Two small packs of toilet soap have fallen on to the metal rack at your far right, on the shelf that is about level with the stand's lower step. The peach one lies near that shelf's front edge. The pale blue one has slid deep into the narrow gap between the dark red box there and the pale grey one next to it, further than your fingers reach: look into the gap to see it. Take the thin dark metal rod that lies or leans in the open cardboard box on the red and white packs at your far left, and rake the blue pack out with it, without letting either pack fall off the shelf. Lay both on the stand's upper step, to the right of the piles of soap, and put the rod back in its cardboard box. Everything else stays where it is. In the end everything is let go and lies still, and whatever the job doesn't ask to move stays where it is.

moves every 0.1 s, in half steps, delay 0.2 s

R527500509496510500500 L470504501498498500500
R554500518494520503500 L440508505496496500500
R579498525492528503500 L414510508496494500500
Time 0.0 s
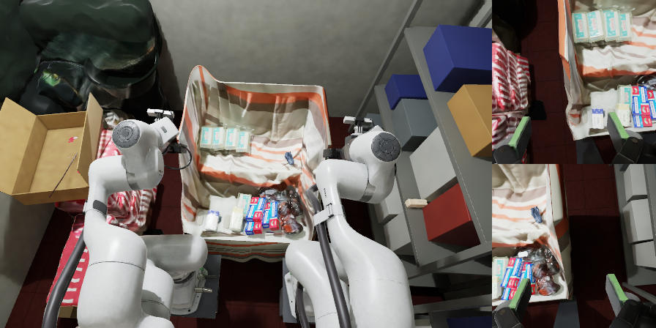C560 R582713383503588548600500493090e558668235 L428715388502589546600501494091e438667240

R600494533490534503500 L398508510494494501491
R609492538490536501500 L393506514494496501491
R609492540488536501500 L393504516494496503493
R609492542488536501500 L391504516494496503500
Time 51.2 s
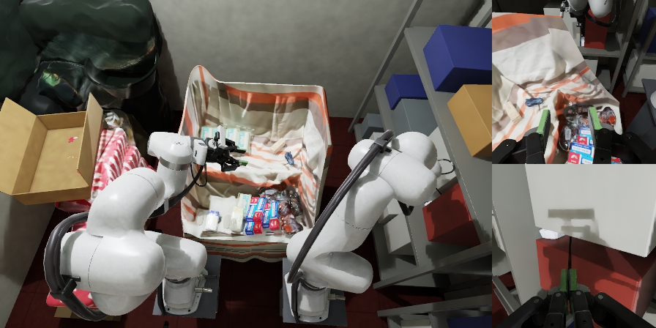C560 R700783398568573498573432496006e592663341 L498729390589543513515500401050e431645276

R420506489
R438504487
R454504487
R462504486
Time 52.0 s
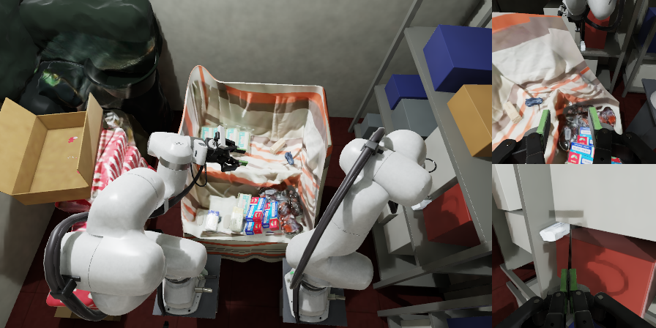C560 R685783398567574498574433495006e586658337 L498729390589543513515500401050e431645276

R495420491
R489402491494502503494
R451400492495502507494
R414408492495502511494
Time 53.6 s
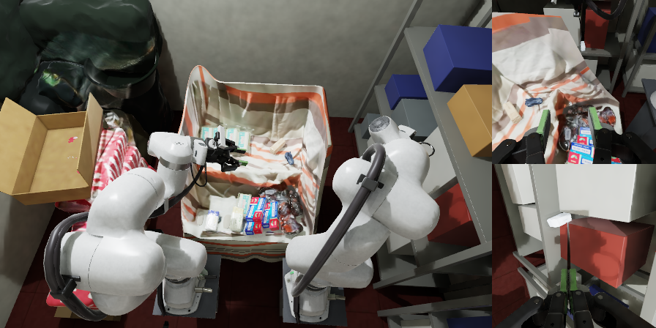C560 R666757397563578496577437495005e575645314 L498729390589543513515500401050e431645276

R501498506
R503498506
R503498506
R504498504
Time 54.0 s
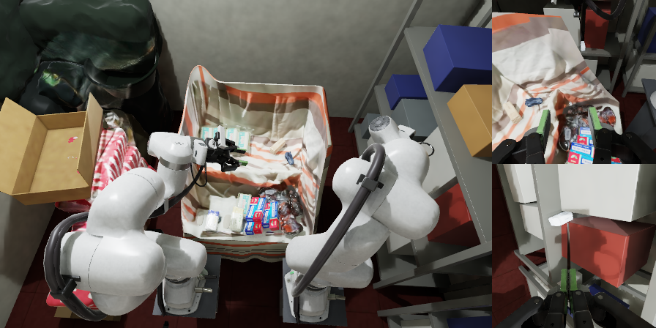C560 R665757397563578496578437495005e575645314 L498729390589543513515500401050e431645276

R504498504
R504500502
hold
hold
hold
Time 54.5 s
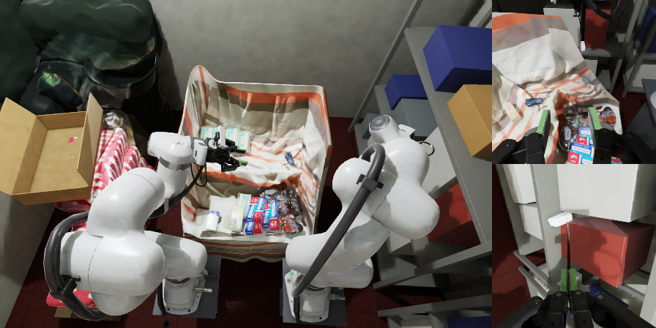C560 R666757398563578496577437495005e575645314 L498729390589543513515500401050e431645276

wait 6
R479480490498500504494
R458462483495502511494
R437444475492502515494
R422428471490502517494
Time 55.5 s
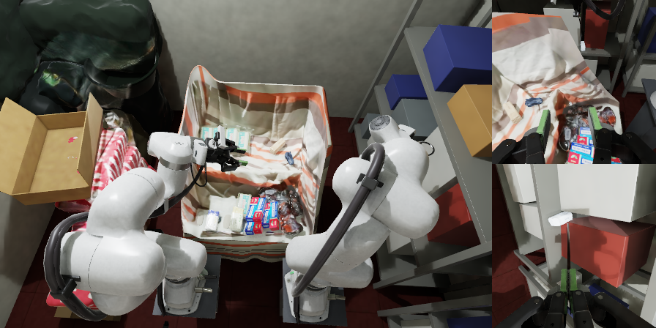C560 R665756397562579494578438495005e574645312 L498729390589543513515500401050e431645276

R418422465490502517494
R417422461492502519494
R419426459492502519494
R419428459492502519494
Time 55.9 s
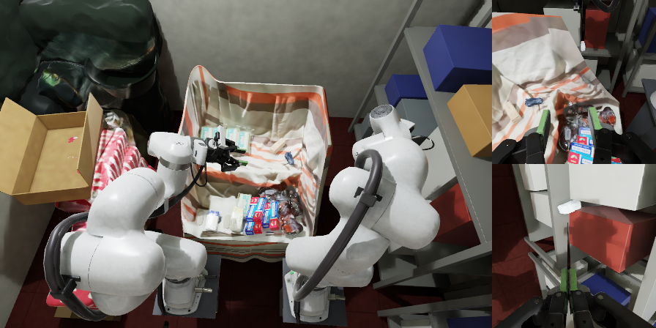C560 R655747394554583488583445496005e572643305 L498729390589543513515500401050e431645276

R421430459490502519494
R421430461490502519494
R423430464490502519494
R426430466492502519494
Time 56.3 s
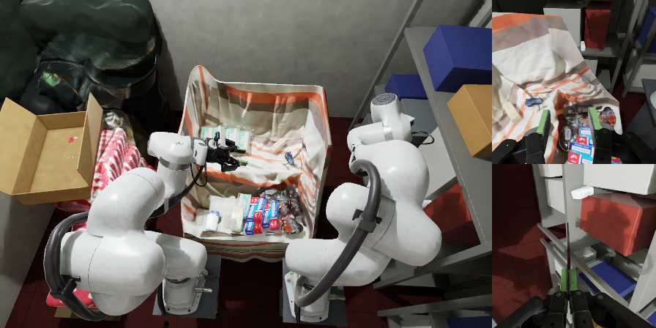C560 R642736388544588481589455497005e569642295 L498729390589543513515500401050e431645276

R426430466492502519494
R426430468492502519494
R426430468492502519494
R426432472492502519494
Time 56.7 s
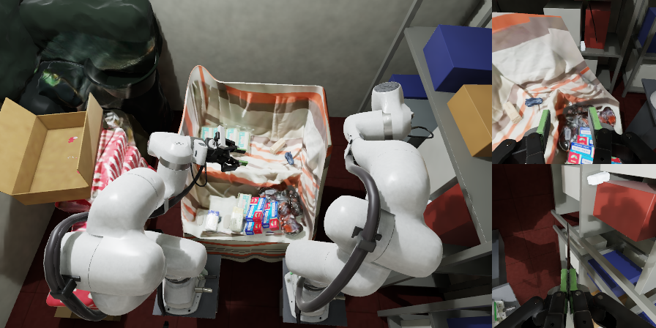C560 R630727384534591476593464498005e567642290 L498729390589543513515500401050e431645276

R427432474492502521494
R427434476492502521494
R425434478492502521494
R426434482493502523494
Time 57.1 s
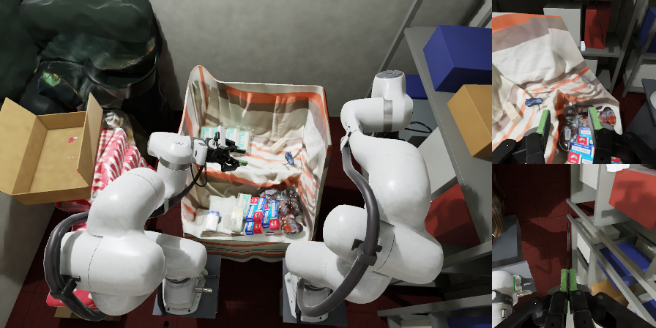C560 R620718381525593472596473498005e567642287 L498729390589543513515500401050e431645276

R424436485493502523494
R424438489493502525494
R423440493493502527494
R423442497495502527494
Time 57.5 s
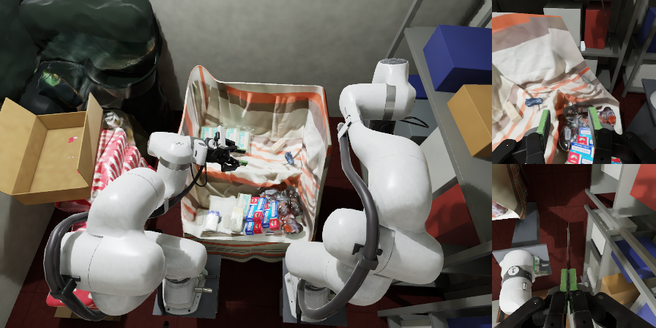C560 R607710378512594467599486498005e567642286 L498729390589543513515500401050e431645276

R422446505495502529494
R423450511495502529494
R423454517495502531494
R422460521495502531494
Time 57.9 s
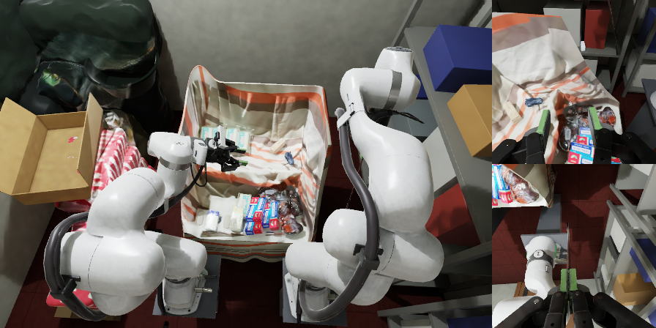C560 R594702377497594466600503498005e567642287 L498729390589543513515500401050e431645276

R420466525497502530494
R421470527499504530494
R421476529501504528494
R421480529503506528494
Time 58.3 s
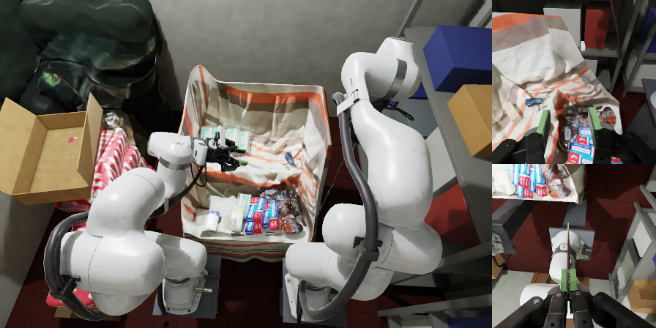C560 R579697380481592465598520499005e567642290 L498729390589543513515500401050e431645276

R419482527505508526494
R419490527507512523494
R417496532510514519494
R417504534512516517494
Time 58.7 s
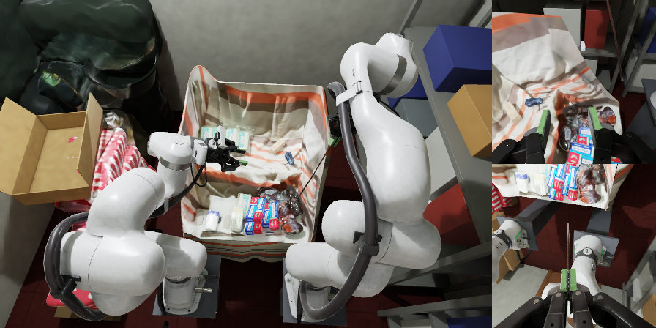C560 R566694384466588467593536501005e567642292 L498729390589543513515500401050e431645276

R414514536516518516494 L512506501
R411522534518520516494 L523512503
R411524530520522514494 L533516506
R416524524519522512494 L537522508
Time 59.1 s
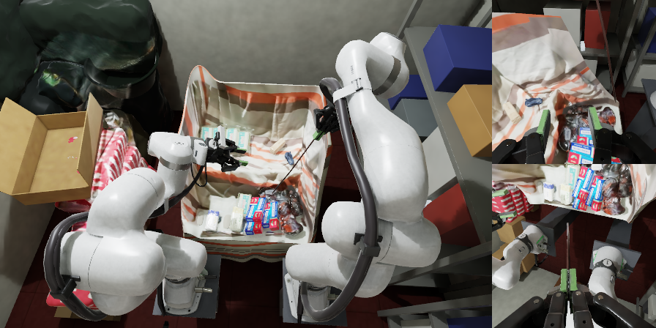C560 R552693390455586474588547501005e567642291 L499729390590542513515500401050e431645277

R424524519517522512494 L537524510
R435522515515520510494 L533524510
R449520512513520509494 L527522511500502502500
R461518511511518505494 L522520514
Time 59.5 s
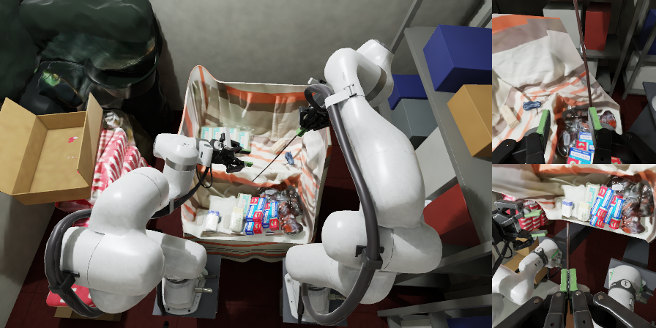C560 R539695394447583483584554501005e567642287 L504730390590542514515500401050e431645278

R475516507506516503494 L518514514
R486512504504516502494 L520514516
R496510502502514500494 L522514518
R500510502502514498494 L526514517
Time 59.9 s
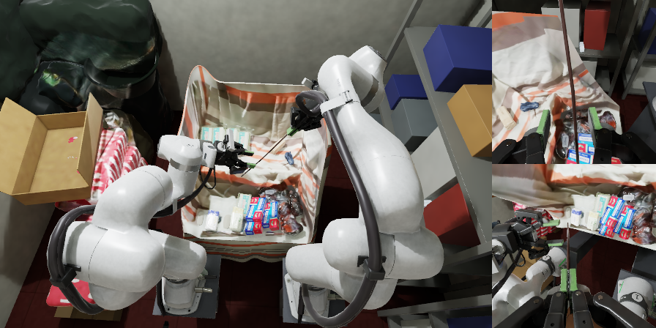C560 R534696395444582488583556502005e567642285 L506732390590542513515499401050e432644280

R502508502502514498494 L526514519
R502508502502512498494 L526514519
R502508500502510498494 L526514519
R502506498502506498494 L522514518
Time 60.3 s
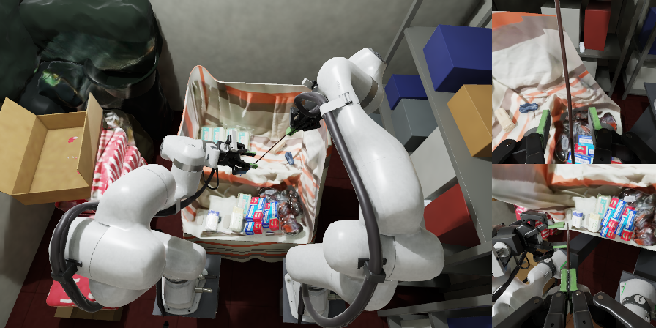C560 R534697396444582490583556499005e567643283 L508733390590542513515499401050e432644281

L516510518
L512508517
L510506517
L508506515
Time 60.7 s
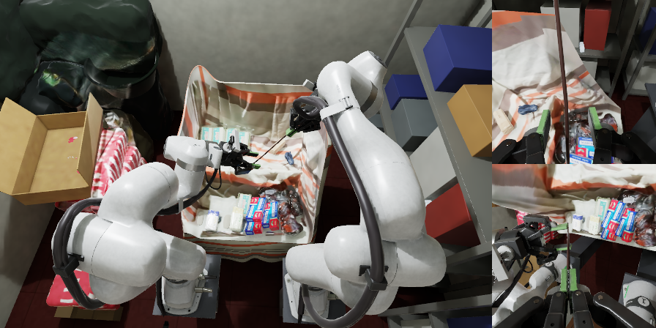C560 R534697395444582492583556497005e567643281 L510734390590542513514499401050e433643283

L508506515502502502460
L508506513502502502460
L505506509500500502460
L503504506500500500462
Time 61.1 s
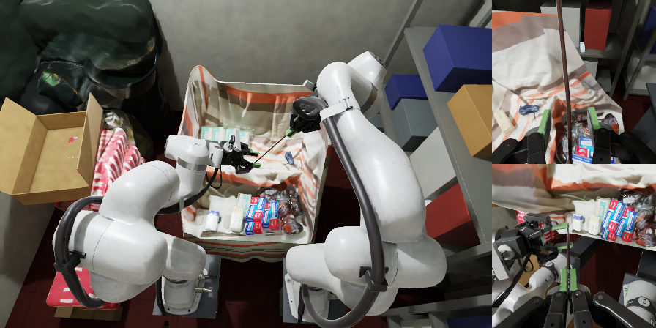C560 R534697395444582492583556497005e567643281 L511734391589543513514500401038e433643284

L500502502500500500472
L498498500500500500482
L496498498500500500490
L496498498500500500490
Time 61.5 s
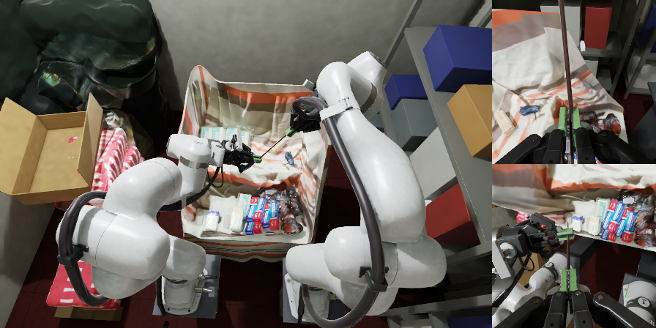C560 R534698395444582493583556497005e567643281 L512735392589543512514500401010e434643286

L496498498500500500490
L496496498
L496496498
L496496498
L496496498
L496496498
L498496498
L498496498
L498496496
L498496496
L500496496
L500496496
L500498496
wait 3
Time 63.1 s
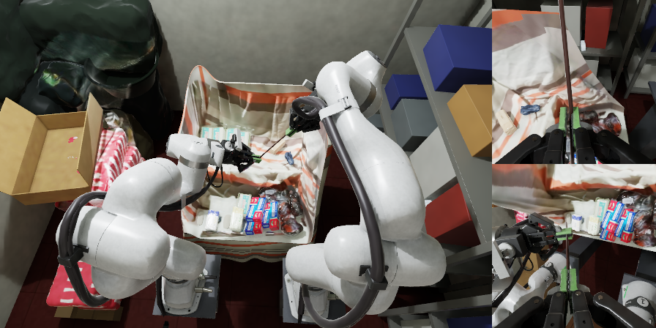C560 R534698396444583492583556498006e567643282 L511735393589543513514501401010e434643286

R502500500498500500534
R502500500498500500534
R500500500498500502532
R494494501500502504522
R492492501500500504512 L504504498
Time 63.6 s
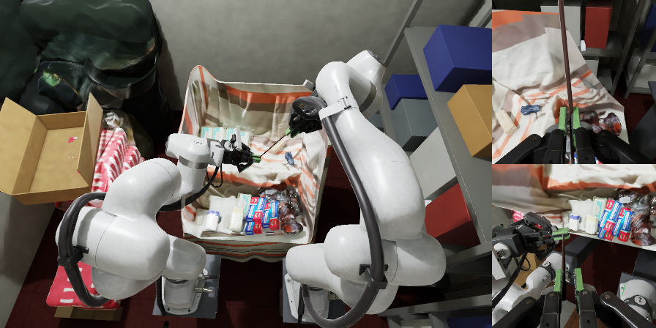C560 R535699395446584491584554497028e567643282 L511734393589543513514501401010e434643286

R490490499 L504504498
R490492499 L504504500
R490494499 L504504500
R490496499 L504502500
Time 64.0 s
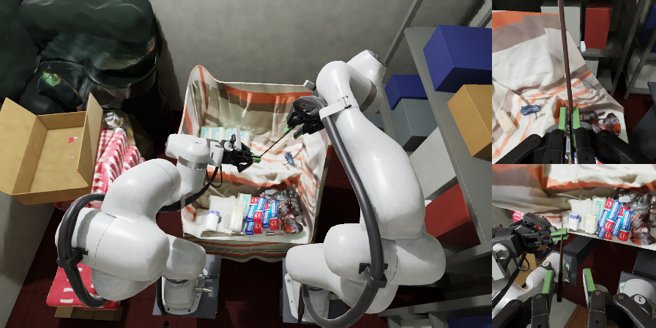C560 R535698396446584491584554497040e567643282 L511734392589543513514500401010e434643285

R492496499 L504502500
R494498499
R496498498
hold
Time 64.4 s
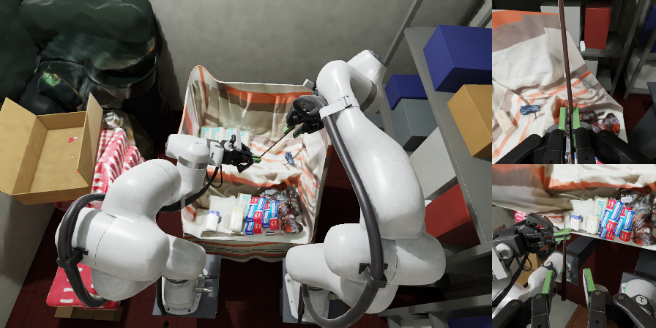C560 R534698396445583491583555497040e567643282 L511735392589543513514500401010e434643285

R512480501 L488518501
R527460503 L474534499
R539448506 L446526504498494502490
R547446509 L419510513496490502491
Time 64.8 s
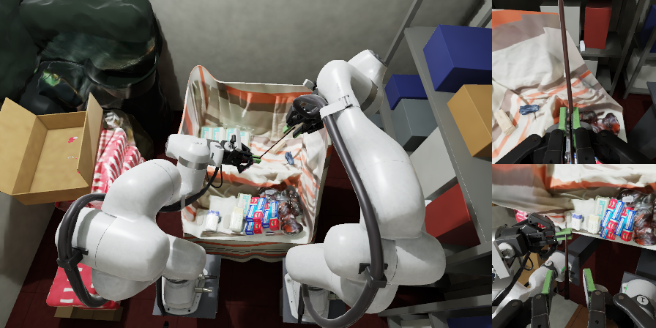C560 R535695395444582491583556498040e567643282 L510736391589544512514499401010e434643285

R548454511500504498500 L407494517498488504491
R558468515501508492500 L403476515496488502491
R569478518500514486500 L403464511494486503490
R577486519500518482500 L404458509494486503490
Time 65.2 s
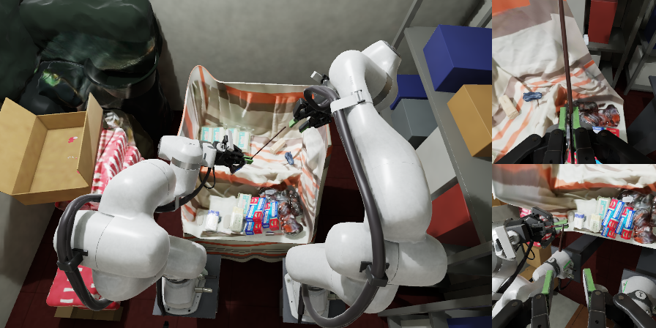C560 R540687396442582493582558498040e568643282 L500738394587546516519497402010e433643284

R582490517499524478500 L402456507492484503491
R584492517499526478500 L402454507492484503490
R584494517501528478500 L402456507492486503490
R586494516503530475500 L402456509492486503491
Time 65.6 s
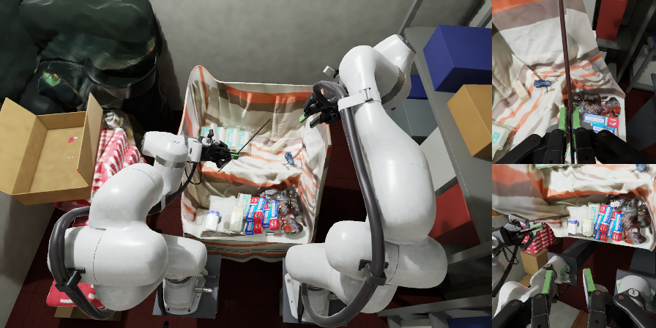C560 R549685398448585499585552492040e568643282 L486733396585549520526494404010e433645278

R587494518505532475500 L403454513493486505491
R587494520507532475500 L403456515493486505491
R585494520507532477500 L403454517493486505491
R585496520507532477500 L401456517492484503491
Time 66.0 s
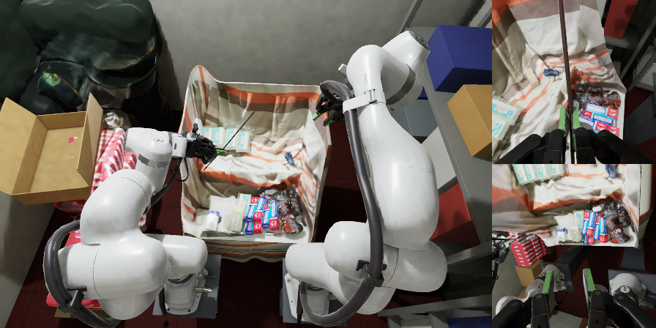C560 R560683399456590505588544482040e567643281 L472728397582553524534490406010e433646273

R585498520507532477500 L401456517492484503491
R585504520505532475500 L401456515492486503491
R585508518505532475500 L401456515493486505491
R582510517505532475500 L401458515493486505491
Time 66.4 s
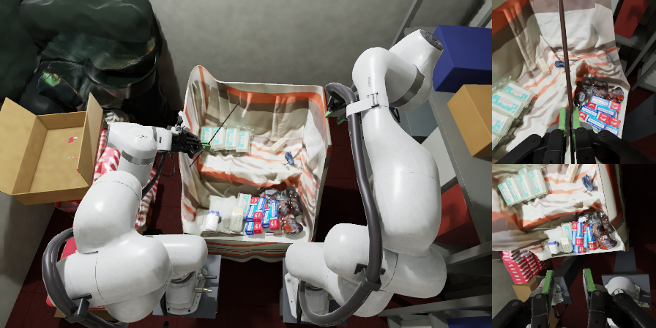C560 R571683401465593512588537471040e566643279 L459723400578555528542488410010e435646272

R580514515505532477500 L399458518491486505491
R578520513505532477500 L399460518491486505491
R576526509507532477500 L400462520491488505491
R575532507505532477500 L398466522489488505491
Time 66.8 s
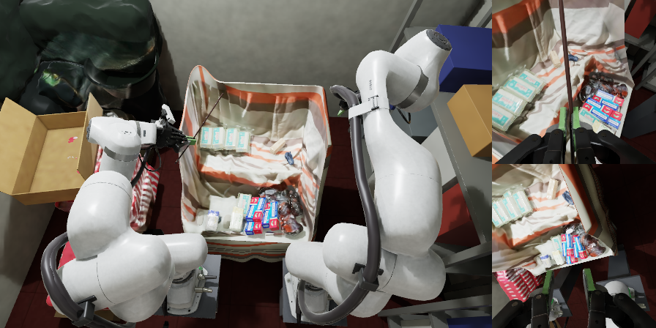C560 R582683403475595517586530460040e566643279 L445717401574559532549486414010e435646272

R573536504505532477500 L394468522489488505491
R573538502505532477500 L394472524489486505491
R572542500505532477506 L392474522489486505491
R570546500505532477506 L390478523487486506491
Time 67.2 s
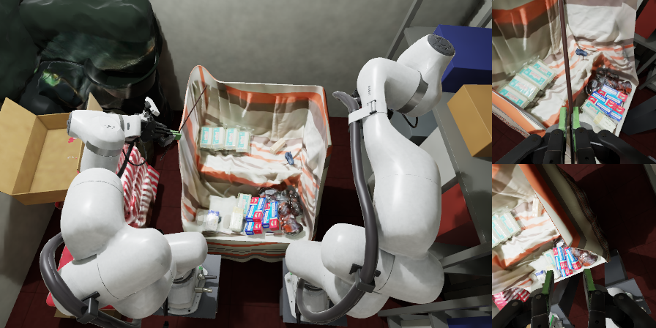C560 R592687404485597521582524448040e565643278 L432712403570562536556484419010e436646274

R568546498505530477500 L390480521487486506491
R568550496505530477500 L388484521487486506491
R568552496505532477500e472504485 L388486521487484506491
R568552494505532477500e472504487 L388490521487484506491
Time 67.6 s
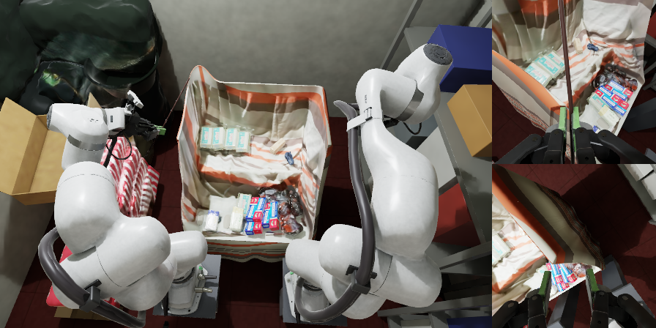C560 R603694404497597523575517436046e563644277 L416708406564566539564481425010e435644279

R568554494505532477505 L387494519485484508491
R568556492505530477505 L385498517485484508491
R566558492506530479500 L385500517485484508491
R564560493506530479500 L385506515485484508491
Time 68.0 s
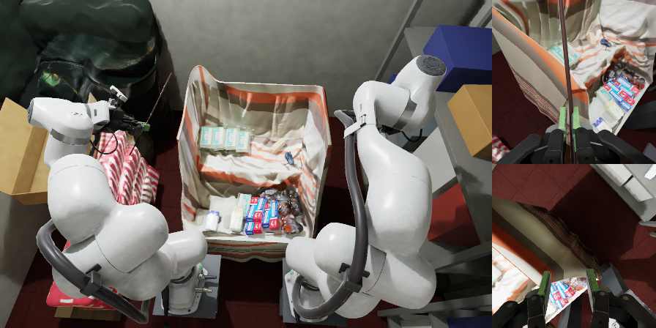C560 R611700404507597523567513427051e561643277 L404706408559570541571480432010e433643284

R564562493504530479500 L383510515485484508491
R564562495504528479500 L385512515485484508491
R564562497504528479506 L385516513483482508491
R564564499504528479506 L385520513483482508491
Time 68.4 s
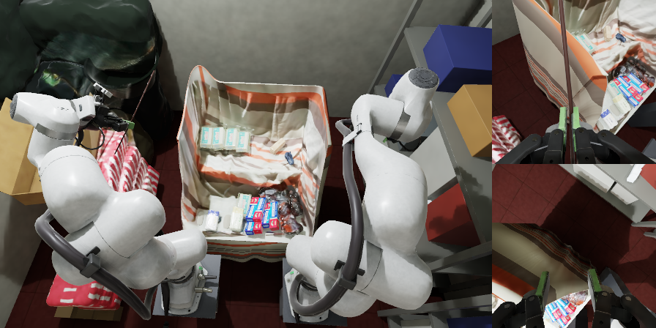C560 R620708402516596522557509418051e559643278 L389707409552574542578479441010e431642291

R564564499504528479505 L385522513483482508491
R562564499504528479500 L385526511483482508491
R562564499504528479500 L383530511483480508491
R562562499504528479500 L385532511485480510491
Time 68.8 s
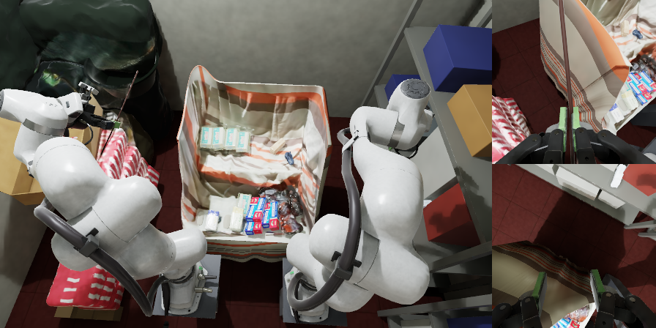C560 R629717401526595519545506411058e559643282 L375709410545579542584478450010e428642298

R563562501504528479506 L383534511485480510491
R563562501504526479506 L381536514485480512491
R561562501504524479500 L381536514483480512491
R559564503504524481500 L381538514483480512491
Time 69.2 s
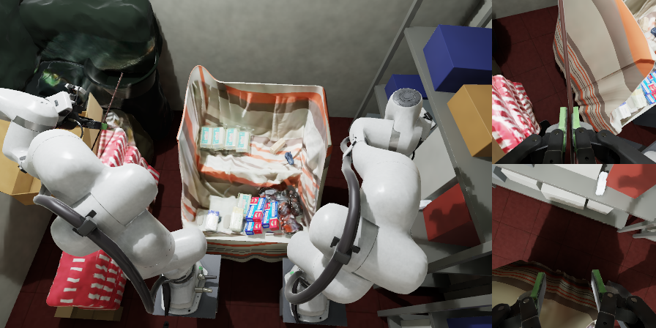C560 R639727399537592514530502405064e560642288 L359713411538583541590477463010e424643307

R557564504504522481500 L379538514483480512491
R555564504504520483500 L379538512483480512491
R555564504504518483500 L379538512483480512491
R553566504506516485500 L379538512483478512491
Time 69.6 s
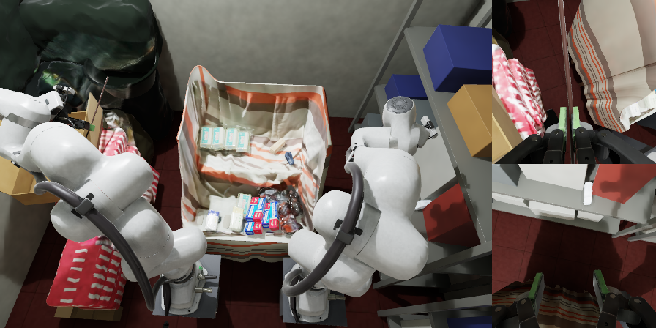C560 R647735398544589509519501402064e562642294 L347717412531587539594478473010e420645314

R551566506506516485500 L379538512483480514491
R549568506504514485506 L378538510483480514491
R549568508505512487506 L378538510483480514491
R550566510505510487505 L378538510483480512491
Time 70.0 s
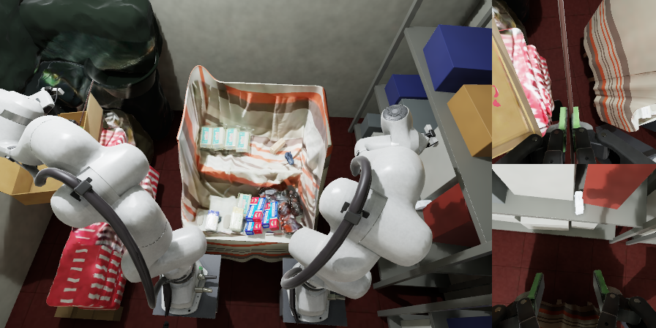C560 R656745396551586503507500400068e567642302 L331722413523591536597481486010e415649323

R550566514505508487500 L376538510483480512491
R552566516505506487500 L376540510483480512491
R550566516507506489500 L378540510483480512491
R550568516507504491500 L378540510483480512491
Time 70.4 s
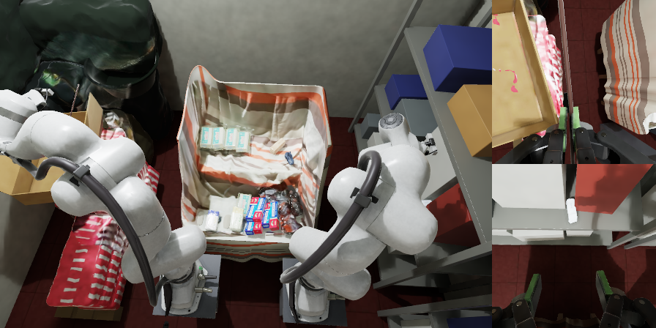C560 R662753395555583500501499400070e572643307 L318726414516593532599484497010e410653330

R550570516505502491500 L381540512483482512491
R548570517505500491500 L381538512483482512491
R548572517505500493500 L385544511483482512491
R546574517505498493500 L388550511483482510491
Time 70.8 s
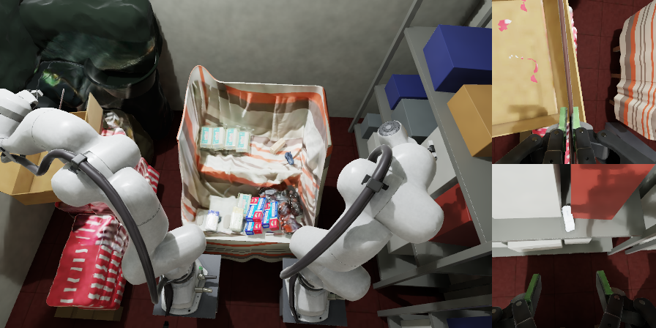C560 R669762394559581497496499400070e579646314 L304730414508596527599489509010e403661338

R546574517505496493500 L392554510483484508491
R544576517506494495500 L400564509485486508491
R544578515506492495500 L406574509487488506491
R542578515506492497500 L414580508487490506491
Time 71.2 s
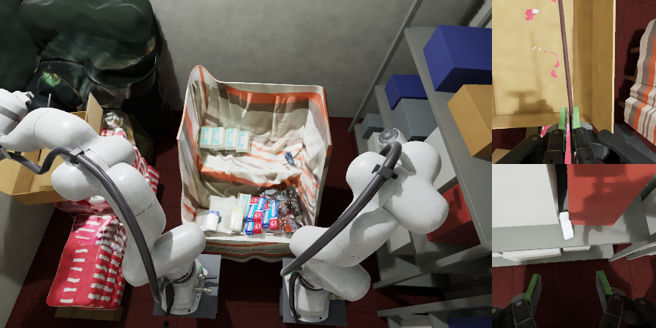C560 R678773393562578496494499400070e587650321 L288738415500598520598495521010e394672344

R540580516506490497500 L428588508491492505491
R540580516506488497500 L441596511492494503491
R538580516504488498500 L451598510494496503491
R536582516504488500500 L457602511
